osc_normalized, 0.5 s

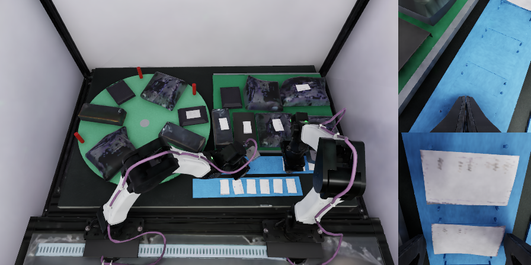R 255 -327 15, 0 0 -100, -100 -3 0, 67. L 250 -168 16, 34 -64 -69, -88 -47 0, 0. Camera -166 -7 965, 51 2 -86, 2 -100 -2

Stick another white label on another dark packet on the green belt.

[0.002, 0.000, 0.003, 0.006, 0.010, 0.001, -0.18, 0.000, 0.000, -0.001, 0.000, 0.000, 0.008, 1.00]
